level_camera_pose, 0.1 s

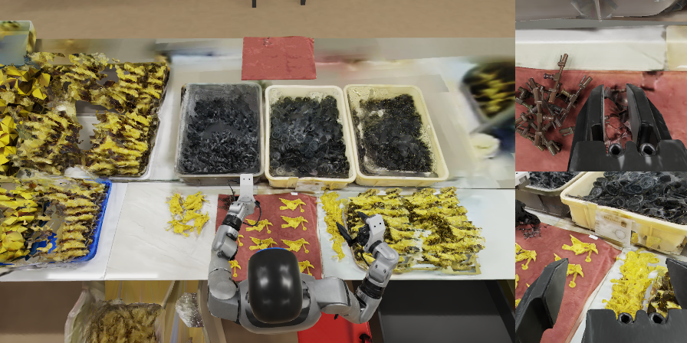R 295 957 365, -46 30 84, 89 8 46, 84. L -58 1124 524, -6 81 59, 100 3 6, 19. Camera 1148, -1 87 50, 100 1 0
R574739341454530584589508546084 L486781381494581559600503506019

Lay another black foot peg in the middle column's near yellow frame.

L487776381506575566599501490013
